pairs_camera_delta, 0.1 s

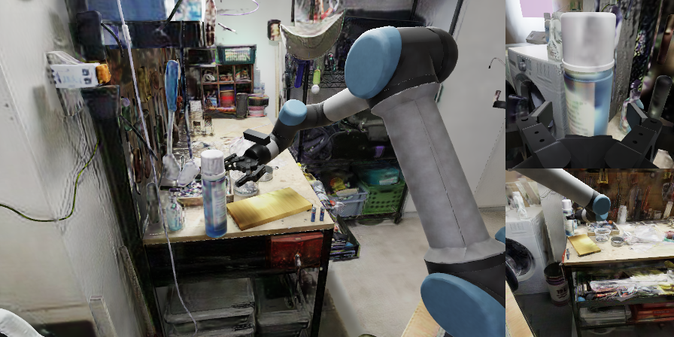R -75 29 851, -68 51 -52, -71 -30 63, 84. Camera 560, -1 -90 -44

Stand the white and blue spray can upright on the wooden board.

position x=-9 y=+5 z=-8 rotation rx=-0.2 ry=+0.0 rz=-0.1 grip=+1
